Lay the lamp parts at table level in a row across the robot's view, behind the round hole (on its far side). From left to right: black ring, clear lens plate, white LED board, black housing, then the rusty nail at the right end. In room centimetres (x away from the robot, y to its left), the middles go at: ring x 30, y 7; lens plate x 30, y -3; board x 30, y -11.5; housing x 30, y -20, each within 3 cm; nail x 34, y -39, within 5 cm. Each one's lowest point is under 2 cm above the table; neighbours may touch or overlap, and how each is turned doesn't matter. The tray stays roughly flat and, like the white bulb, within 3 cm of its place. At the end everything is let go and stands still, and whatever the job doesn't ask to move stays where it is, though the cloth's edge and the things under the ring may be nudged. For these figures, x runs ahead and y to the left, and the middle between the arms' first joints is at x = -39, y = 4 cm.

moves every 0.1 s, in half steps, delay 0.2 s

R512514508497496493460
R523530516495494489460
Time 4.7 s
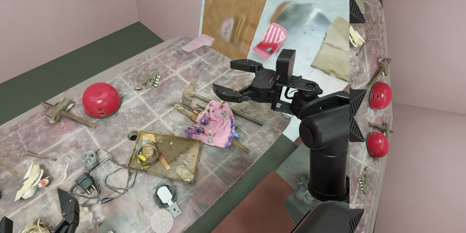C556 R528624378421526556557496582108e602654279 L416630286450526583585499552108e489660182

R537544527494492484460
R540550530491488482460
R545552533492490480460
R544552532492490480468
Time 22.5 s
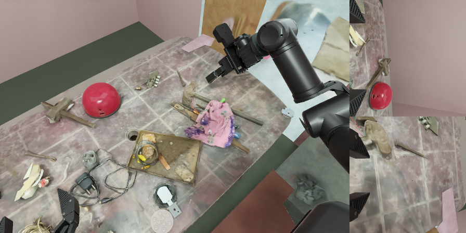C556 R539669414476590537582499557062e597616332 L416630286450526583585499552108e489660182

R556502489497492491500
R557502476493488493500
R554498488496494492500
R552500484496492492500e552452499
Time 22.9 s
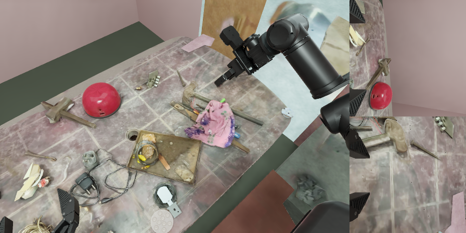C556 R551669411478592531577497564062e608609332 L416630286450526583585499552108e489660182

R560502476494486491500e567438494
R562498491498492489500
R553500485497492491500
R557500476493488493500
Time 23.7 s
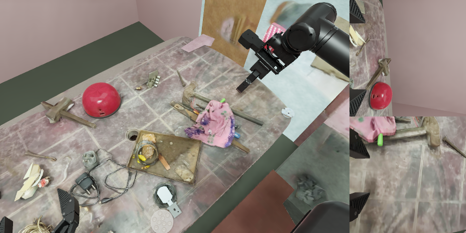C556 R568670403481596522567496574062e624595329 L416630286450526583585499552108e489660182

R553498485497492491500
R560502476494486491500
R552498487497492493500
R553500483496492492500
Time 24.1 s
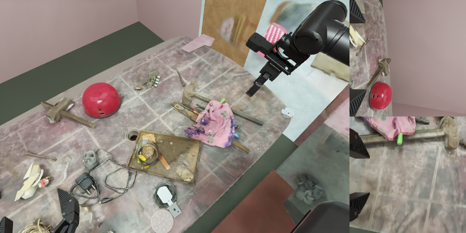C556 R579669399485597517560495580062e630586326 L416630286450526583585499552108e489660182

R558500474493488493500
R552500484496492492500
R553502483497492491500
R560502476494488491500
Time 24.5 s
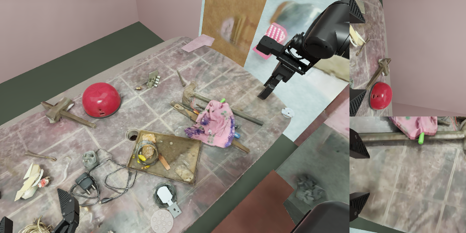C556 R588669395488598512554496584062e635579322 L416630286450526583585499552108e489660182

R552500484496492492500
R552508484496492492500
R560512476493486493500
R553508483496492492500
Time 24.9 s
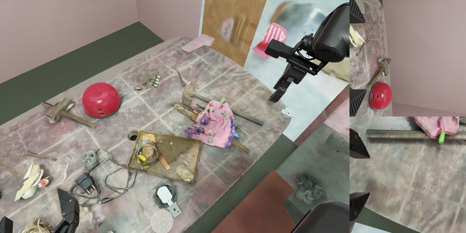C556 R597670391491599508547497588062e637573320 L416630286450526583585499552108e489660182

R545512484496494492500
R540518484495490494500
R548518482494490491500
R531510490497496493500
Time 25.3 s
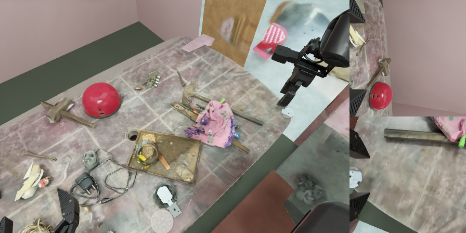C556 R605673388494600505541498591062e638569318 L416630286450526583585499552108e489660182

R524508492498498496500
R522510493498496496500
R526512494498496496500
R521510495497496498500
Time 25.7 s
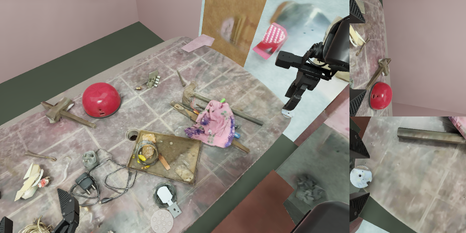C556 R610676386498600502538499592062e638568317 L416630286450526583585499552108e489660182

R521506495
R518506495499498497500
R518506495499498497500
R517506497499496497500
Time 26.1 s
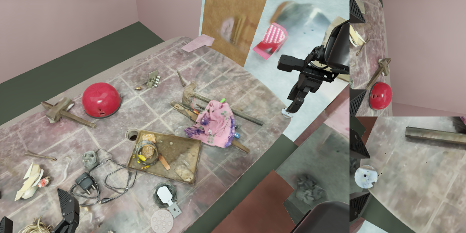C556 R613678385499600501536500593062e639567317 L416630286450526583585499552108e489660182

R514502497
R510500500
R504498501
R504498501
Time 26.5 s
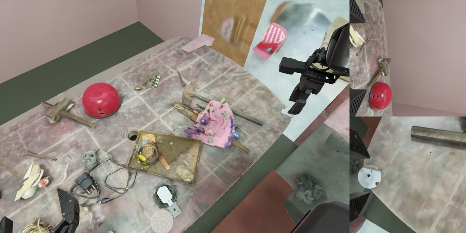C556 R614679384499600501534500594062e639567317 L416630286450526583585499552108e489660182

R504498501
R504498501
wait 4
R500504500
R502510501
R502516501
R501518498
R501516498
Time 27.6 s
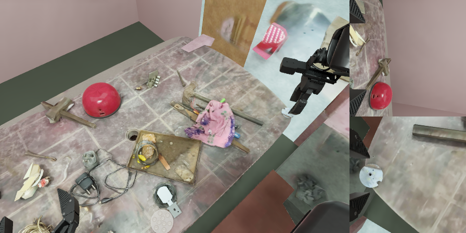C556 R615680385500600501534499594062e639567317 L416630286450526583585499552108e489660182

R500516500
R500518500498500499500
R498516499
R497514498
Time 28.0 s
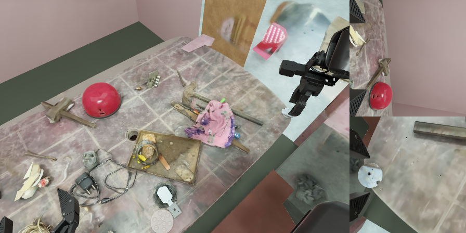C556 R616682385500600500534500594062e639569317 L416630286450526583585499552108e489660182

R498514499
R500514500
R498516499
R498518499
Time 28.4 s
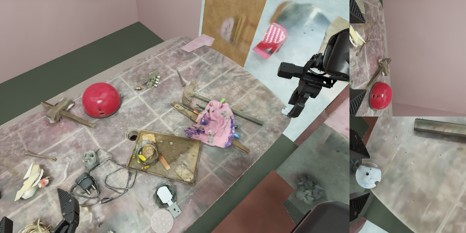C556 R616685384500600500535500594062e638571318 L416630286450526583585499552108e489660182

R497516498
R498516499
R498516499
R498516499
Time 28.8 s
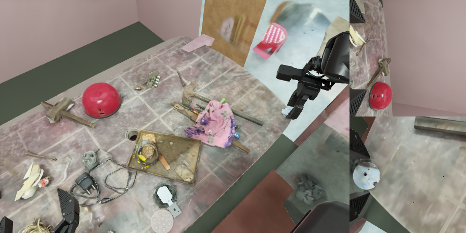C556 R616687384500600500534500594062e638572319 L416630286450526583585499552108e489660182

R498512499
R498510499
R498510499
R497512501
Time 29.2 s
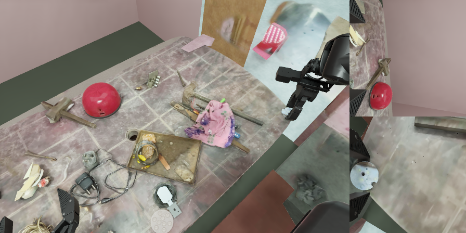C556 R616689384500600500535500594062e638573319 L416630286450526583585499552108e489660182

R497514498
R500500500
R500500500
hold
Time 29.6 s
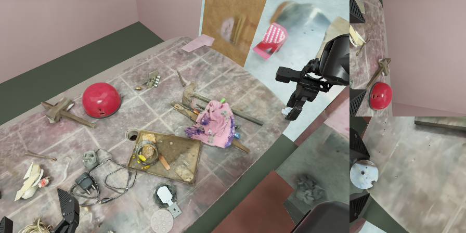C556 R616689385500600500535500594064e638573319 L416630286450526583585499552108e489660182

hold
hold
hold
R500502500500500500465
R500502500500500500465
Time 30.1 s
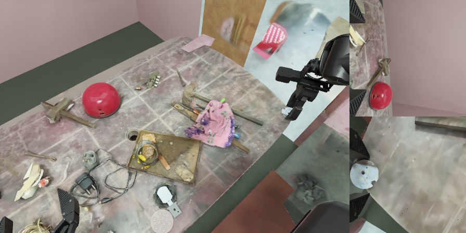C556 R616689385500600500534500594061e638573319 L416630286450526583585499552108e489660182

R500504500500500500471
R501504498501502498478
R499502497500500500478
R499502497500500500478
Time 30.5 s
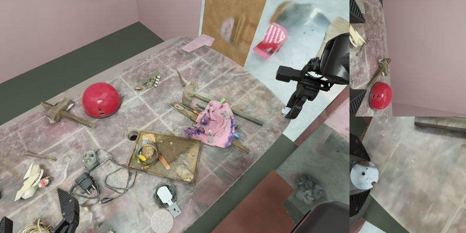C556 R616689385500600500535500594051e638573319 L416630286450526583585499552108e489660182

R497490498
R494478498
R487462501
R486456503
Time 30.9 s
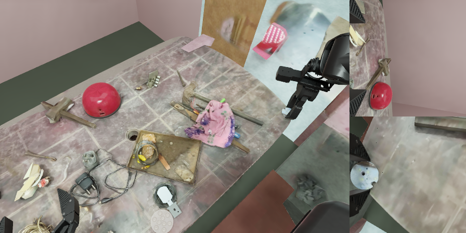C556 R615686384501600500535500594051e638572319 L416630286450526583585499552108e489660182

R485454504
R485456504
R491472503
R496488502
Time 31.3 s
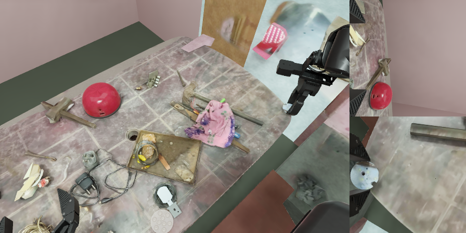C556 R613679385500600500535500594051e638569318 L416630286450526583585499552108e489660182

hold
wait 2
R483484500502502501490
R467472499502502504490
R445468503504502505490
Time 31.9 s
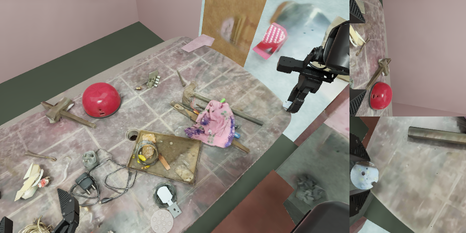C556 R612677384500600500536500593051e638568318 L416630286450526583585499552108e489660182

R436470505504504505490
R420482504504504508490
R418490503504504508490
R416496499503502507490
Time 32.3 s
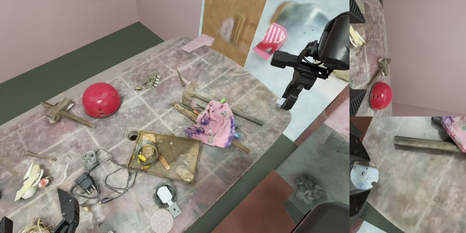C556 R601671385497600503539499592051e637571319 L416630286450526583585499552108e489660182

R417498502504502508490
R416498503504502508490
R417498502503504507490
R415498500504504508490
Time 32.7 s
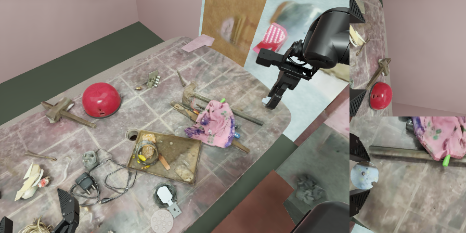C556 R586671385494600505541498591051e634580323 L416630286450526583585499552108e489660182

R415496500504504508490
R417496502503502507490
R414496502504502508490
R417496502504504508490
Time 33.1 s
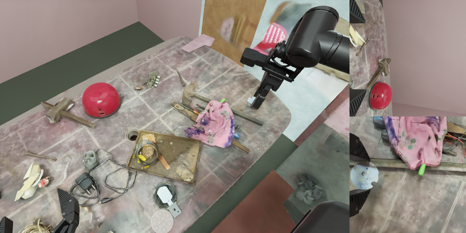C556 R569671385490599508545497589051e626591328 L416630286450526583585499552108e489660182

R420496501502504508490
R422496505503504507490
R420496504504504505490
R420496501503504507490
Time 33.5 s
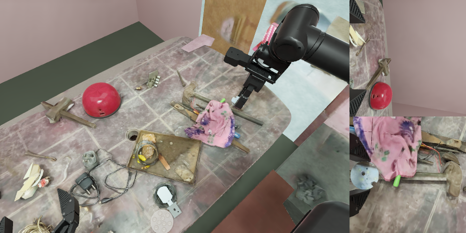C556 R555671385487599510547497588051e618596332 L416630286450526583585499552108e489660182

R422496501503504507490
R423498499503504507490
R422500498503504507490
R421500499503504507490
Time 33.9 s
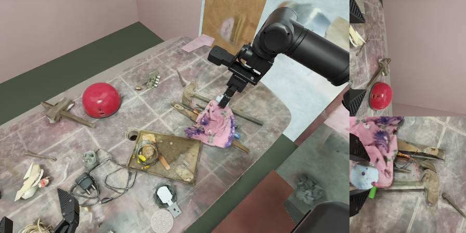C556 R540670385483598513550497586051e608598336 L416630286450526583585499552108e489660182

R421498499503504507490e452496513
R419498498503504507490e455488513
R427498504505504503490
R422498501504504505490
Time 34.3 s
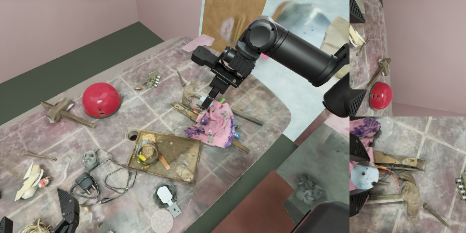C556 R525670385479597516553497585051e599600338 L416630286450526583585499552108e489660182

R422498498503504507490
R422500498501504506490e449492507
R422500498502504504490e449488507
R424498502505504503490
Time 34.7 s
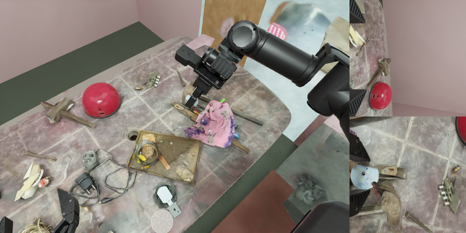C556 R510670385476595518556498583051e589600339 L416630286450526583585499552108e489660182

R423498499504504505490
R423498499503504507490
R423498499504504505490
R423498499504504505490
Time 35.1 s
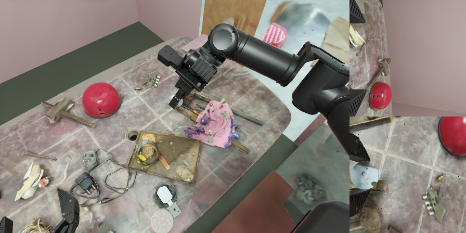C556 R495669385474594522559498581051e578600339 L416630286450526583585499552108e489660182

R420500497504504505490
R422500498504504505490
R422498498504504505490
R422498498503504507490
